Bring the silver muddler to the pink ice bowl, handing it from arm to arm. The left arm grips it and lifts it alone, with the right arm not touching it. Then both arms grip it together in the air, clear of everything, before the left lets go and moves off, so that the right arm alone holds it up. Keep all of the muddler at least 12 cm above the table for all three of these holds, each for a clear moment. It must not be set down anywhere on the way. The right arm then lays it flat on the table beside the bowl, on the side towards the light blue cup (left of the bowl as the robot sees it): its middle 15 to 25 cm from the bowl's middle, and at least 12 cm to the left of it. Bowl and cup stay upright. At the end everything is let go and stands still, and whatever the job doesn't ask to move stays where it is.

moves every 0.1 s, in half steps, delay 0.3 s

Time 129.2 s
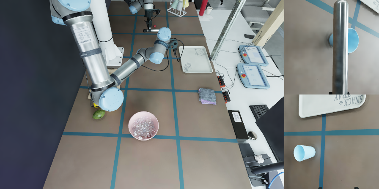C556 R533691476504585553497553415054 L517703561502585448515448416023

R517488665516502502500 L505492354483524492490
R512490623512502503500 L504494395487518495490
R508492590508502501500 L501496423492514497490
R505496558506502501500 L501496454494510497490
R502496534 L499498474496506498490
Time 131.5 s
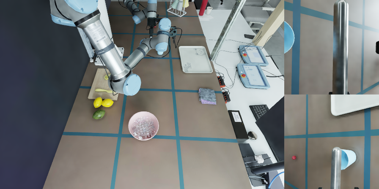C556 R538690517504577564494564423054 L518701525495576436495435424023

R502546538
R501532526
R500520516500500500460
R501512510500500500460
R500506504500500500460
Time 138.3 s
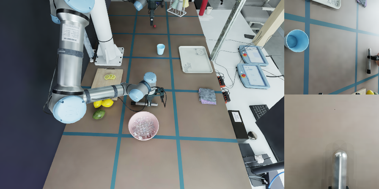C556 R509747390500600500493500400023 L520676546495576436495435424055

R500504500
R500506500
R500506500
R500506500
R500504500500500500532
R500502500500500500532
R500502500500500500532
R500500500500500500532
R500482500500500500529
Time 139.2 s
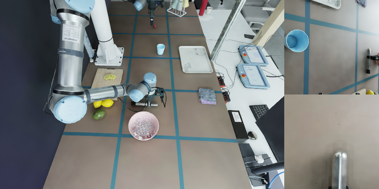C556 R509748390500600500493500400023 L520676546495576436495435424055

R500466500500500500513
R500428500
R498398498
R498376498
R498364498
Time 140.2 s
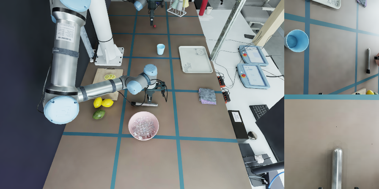C556 R509729390500600500493500400054 L520676546495576436495435424055

R498478498
R498488498
R498494498
R498496498
R498496498
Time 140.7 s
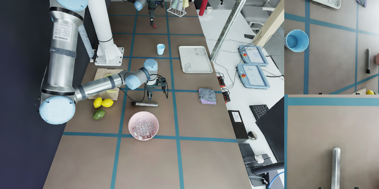C556 R509721390500600500493500400054 L520676546495576436495435424055

R498498498
hold
hold
hold
hold
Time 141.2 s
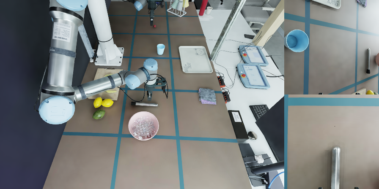C556 R509720390500600500493500400054 L520676546495576436495435424055

hold
hold
hold
hold
hold
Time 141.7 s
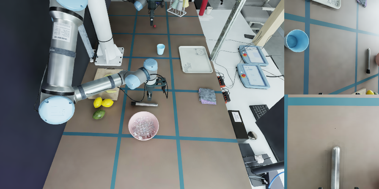C556 R509720390500600500493500400054 L520676546495576436495435424055

hold
hold
hold
hold
hold
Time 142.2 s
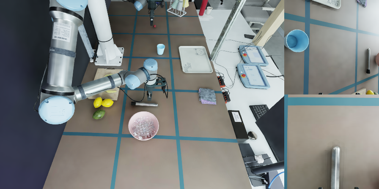C556 R509720390500600500493500400054 L520676546495576436495435424055

done
